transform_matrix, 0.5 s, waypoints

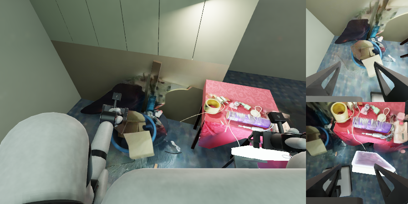R 360 -404 169, 53 -6 -84, -12 -99 0, 89. L 589 280 93, 74 12 -66, -3 -98 -21, 89. Base. Camera 64 61 712, 69 0 -72, 0 -100 0
right matrix: 0.839 -0.115 0.532 0.360 -0.096 -0.993 -0.064 -0.404 0.536 0.002 -0.844 0.169; gripper: 0.089
left matrix: 0.672 -0.034 0.740 0.589 -0.179 -0.977 0.117 0.280 0.719 -0.211 -0.662 0.093; gripper: 0.089
base: 0.000 0.000 0.000

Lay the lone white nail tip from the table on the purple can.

right matrix: 0.839 -0.114 0.533 0.360 -0.096 -0.993 -0.062 -0.404 0.536 0.001 -0.844 0.169
base: 0.023 0.006 0.012
